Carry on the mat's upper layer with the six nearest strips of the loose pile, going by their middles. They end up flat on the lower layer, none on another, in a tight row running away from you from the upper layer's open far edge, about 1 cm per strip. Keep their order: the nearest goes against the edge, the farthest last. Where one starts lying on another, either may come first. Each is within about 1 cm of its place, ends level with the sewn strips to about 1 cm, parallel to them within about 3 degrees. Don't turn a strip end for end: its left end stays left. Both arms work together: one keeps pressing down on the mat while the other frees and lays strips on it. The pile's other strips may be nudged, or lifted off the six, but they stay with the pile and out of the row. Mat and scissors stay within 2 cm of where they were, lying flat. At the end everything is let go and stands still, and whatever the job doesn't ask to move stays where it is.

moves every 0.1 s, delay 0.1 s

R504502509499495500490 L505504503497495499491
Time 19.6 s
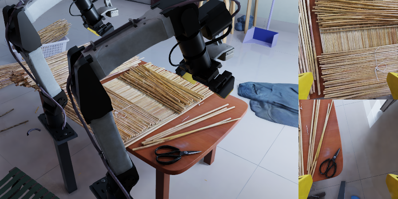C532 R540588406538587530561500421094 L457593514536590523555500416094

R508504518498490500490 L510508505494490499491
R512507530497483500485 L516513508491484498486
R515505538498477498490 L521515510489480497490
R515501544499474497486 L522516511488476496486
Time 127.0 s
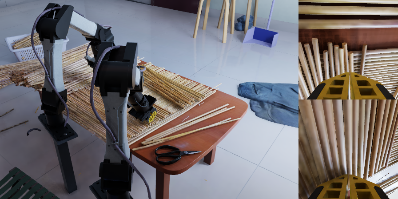C532 R502656470537587534564450558000 L448655549515598515572479566000

R491511496497498504500 L499512491498501498500
R491511496497498504500 L500512490498501498500
R491511496497498504500 L500511488497501499500
R491511496497498504500 L500508489497501499500
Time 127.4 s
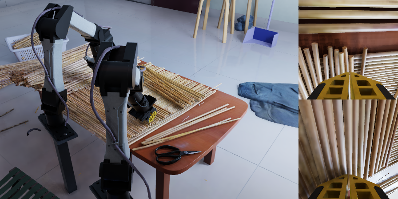C532 R502656470537587534564450558000 L447656550516597516572478566000

R491511496497498504500 L500508490497501499500
R491511496497498504500 L500508490497501498500
R491511496497498504500 L500508490497501498500
R491511496497498504500 L500508489497501499500
R491511496497498504500 L501508489497501499500
R491511496497498504500 L501508489497501499500
R491511496497498504500 L501508489497501498500
R491511496497498504500 L501508489497501498500
R491511496497498504500 L501508489497501499500
R491511496497498504500 L501507489497501499500
R491511496497498504500 L499509488496501499500
R491511496497498504500 L497511486496501500500
R491511496497498504500 L497513486496501500500
R491511496497498504500 L497514486496501499500
R491511496497498504500 L499513488497501498500
R491511496497498504500 L499513489497501498500
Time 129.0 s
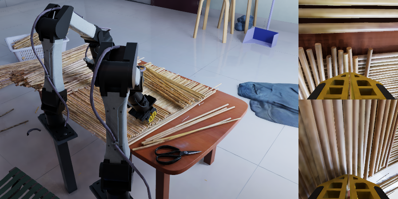C532 R502656470537587534564450558000 L447658549515598515572478566000

R491511496497498504500 L499511489497500498500
R491511496497498504500 L499510489497500499500
R492511496497498504500 L500509489497500499500
R491511496497498504500 L500508489497501499500
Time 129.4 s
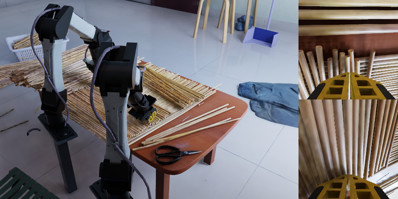C532 R502656470537587534564450558000 L446659549516598516572478566000

R491511496497498504500 L500508489497501499500
R491511496497498504500 L501508489497501498500
R491511496497498504500 L501508489497501498500
R491511496497498504500 L500508489497500499500
R491511496497498504500 L500508489497500499500
R491511496497498504500 L500508489497500499500
R491511496497498504500 L501508489497500499500
R491511496497498504500 L501508489497500498500
R491511496497498504500 L501508489497500498500
R491511496497498504500 L501510488497501498500
R491511496497498504500 L500512488497500498500
R491511496497498504500 L500514488497500498500
R491511496497498504500 L499514488497500498500
R491511496497498504500 L500513488497500498500
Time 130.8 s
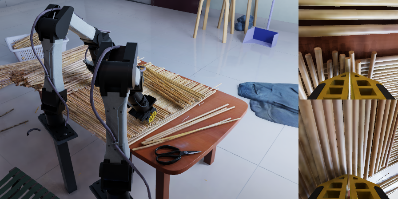C532 R502656470537587534564450558000 L446660549516597516572477565000

R491511496497498504500 L499513488497500498500
R491511496497498504500 L500512488497501498500
R491511496497498504500 L499513488497501498500
R491511496497498504500 L499513488496501498500
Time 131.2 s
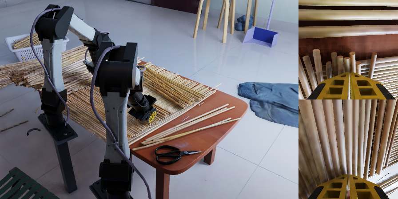C532 R502656470537587534564450558000 L447661549517597518572475565000

R491511496497498504500 L499513487496500499500
R491511496497498504500 L499513487496500499500
R491511496497498504500 L499513487496500499500
R491511496497498504500 L499513486495500499500
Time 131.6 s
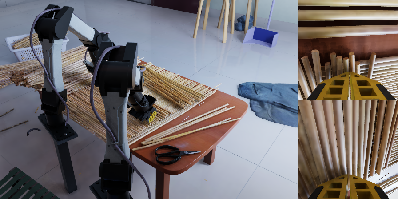C532 R502656470537587534564450558000 L447661549518597519572474565000

R491511496497498504500 L499513487495500499500
R492511496497498504500 L499513487495500499500
R491511496497498504500 L499513487495500500500
R491511496497498504500 L499513487495500500500
R491511496497498504500 L499513487495500500500
R491511496497498504500 L499513487495500499500
R491511496497498504500 L499513487495501499500
R491511496497498504500 L499512487495500500500
R491511496497498504500 L499512487495500500500
R491511496497498504500 L499512487495500500500
R491511496497498504500 L503499501500500499500
R491511496497498504500 L507485516505500498500
R491511496497498504500 L506484513503500499500
R491511496497498504500 L505484508501500499500
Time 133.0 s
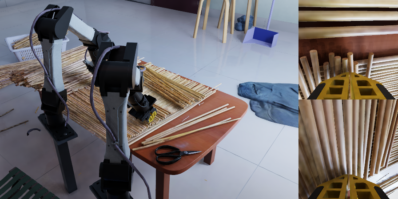C532 R502656470537587534564450558000 L447659550519596520571473565000

R491511496497498504500 L502488501498500501500
R491511496497498504500 L502487500
R491511496497498504500 L503484504500500501500
R491511496497498504500 L503485504
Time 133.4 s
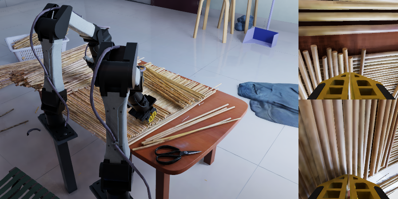C532 R502656470537587534564450558000 L447655550518597517572476565000

R491511496497498504500 L503488505
R491511496497498504500 L503492504
R491511496497498504500 L503494503
R491511496497498504500 L503494503
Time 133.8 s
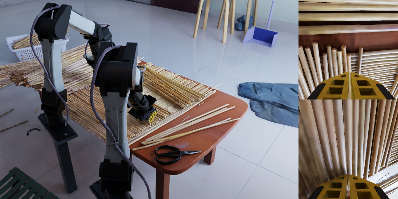C532 R502656470537587534564450558000 L447654550517597516572476566000

R491511496497498504500 L503494503
R491511496497498504500 L503494503
R491511496497498504500 L503494503
R491511496497498504500 L502495503
R491511496497498504500 L502496502
R491511496497498504500 L502496502
R492511496497498504500 L502496502
R491511496497498504500 L501496502
R491511496497498504500 L501496502
R491511496497498504500 L501497502
R491511496497498504500 L502497501
R491511496497498504500 L502497501
R491511496497498504500 L502497501
R491511496497498504500 L501497502
R491511496497498504500 L501497502
R491511496497498504500 L501497502
R496506498497498504500 L504483505501500500535
R500500500497498504500 L507470508501500499535
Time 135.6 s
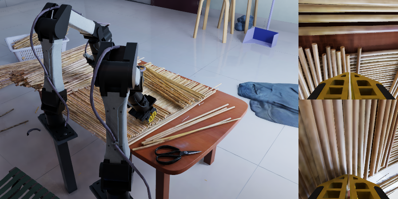C532 R502656470537587534564450558000 L447652551516597517572477566008

R498498499497498504500 L511460506501500500520
R497495499498498504500 L513460499500500501500
R497495501499498503500 L512473496
R496492500500498503500 L515474493500500501500
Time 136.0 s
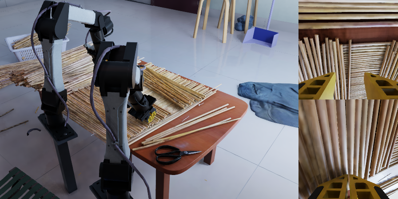C532 R502656470535588532564452560000 L449640552516598516572478565035

R495488499 L516472488498499502500
R496488500 L515478491
R497482500 L515482494
R496476501 L513486492
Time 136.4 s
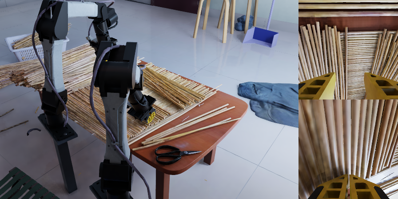C532 R501656468534589530565455562000 L454631549514598515573479565035

R495465501503500500530 L510490493
R495456505505500500530 L508496497
R496458510508500499519 L503500498
R500454518512501498500 L503501498
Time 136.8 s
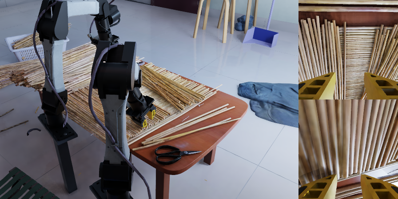C532 R498654462531593521565463567029 L456628547514598515573480566035

R503447522514501497500 L503501498
R505444522514502497500 L503501498
R505446522514502497500 L503501498
R505451521514502497500 L503501498
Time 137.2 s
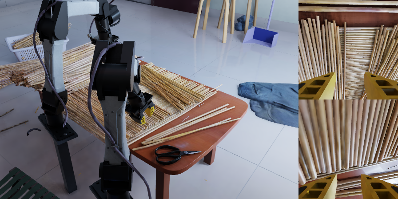C532 R497649462530593521565464567029 L456628547514598515572480566035

R505454520513501497500 L502501498
R505455519513501497500 L501501499
R505454520513501496500 L501501500
R505454519513501496500
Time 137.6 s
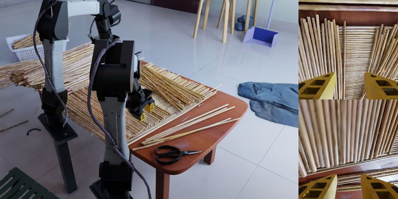C532 R497646462530593521565465567029 L456628547514598515572480566035

R505455519514501496500
R506458518514502496500
R506461518513502496500
R506462518513502496500
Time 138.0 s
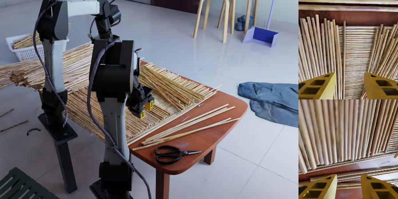C532 R497643463530593521565464567029 L456628547514598515572480566035

R506463518512502496500
R506463517512502496500
R506464518513502496500
R506465517513501496500
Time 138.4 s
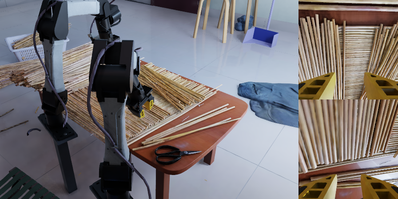C532 R497643463529593521565464567029 L456628547514598515572479566035

R506465517512501497500
R506465517512501497500
R507465517512501496500
R507465517512501496500
R507465517512501496500
R507465517512502496500
R507465517512501496500
R507465517512501496500
R500500500500500500500 L500500500
hold
R501498501
R503492506503500498500
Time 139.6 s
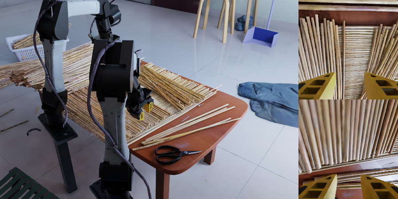C532 R496645461528594519566467568029 L456628547514598515572479566035

R504488509505501498500
R504487509505501497500
R505487508505501497500
R505487508505501497500
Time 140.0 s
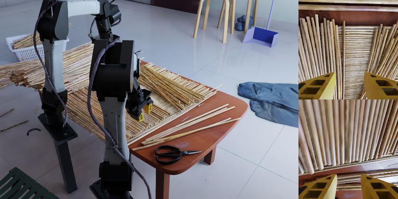C532 R495646461527595518566468568029 L457628547514598515572480566035

R505487508505501497500
R505487509505501497500
R505487509505501497500
R505487509505501497500
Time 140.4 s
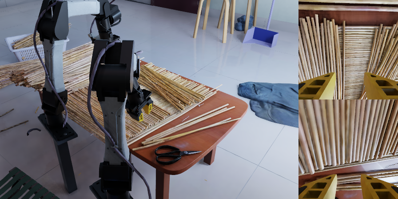C532 R495646461527595518566468568029 L457628547514598515572480566035

R505487509505501497500
R505487509505501497500
R505487509505501497500
R504487509505501498500
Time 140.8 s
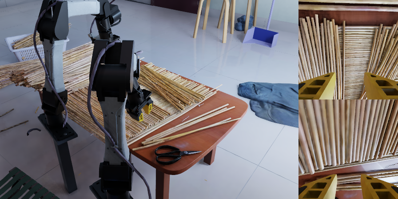C532 R495646461527595518566468568029 L457628547514598515572480566035

R504488508505501498500
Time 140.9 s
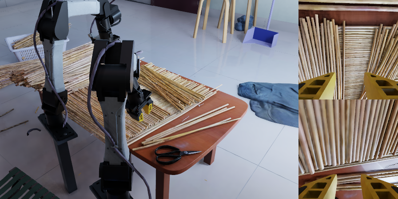C532 R495646461527595518566468568029 L457628547514598515572480566035

done
